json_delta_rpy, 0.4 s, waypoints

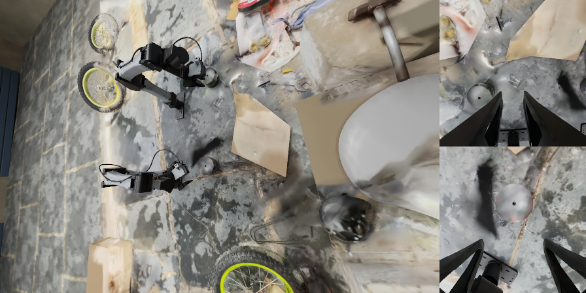R 194 -226 151, 25 20 -95, 54 -84 -3, 97. L 341 234 239, 34 -2 -94, -4 -100 0, 35. Camera 734 -173 842, -44 11 -89, 90 1 -44

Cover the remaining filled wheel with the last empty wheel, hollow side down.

{"right": {"position": {"x": 1.6, "y": -1.8, "z": 9.8}, "rotation": {"roll": -0.1, "pitch": -1.4, "yaw": -1.3}, "grip": 1.00}, "left": {"position": {"x": 0.1, "y": -0.2, "z": -0.3}, "rotation": {"roll": -0.6, "pitch": -0.4, "yaw": 0.3}}}
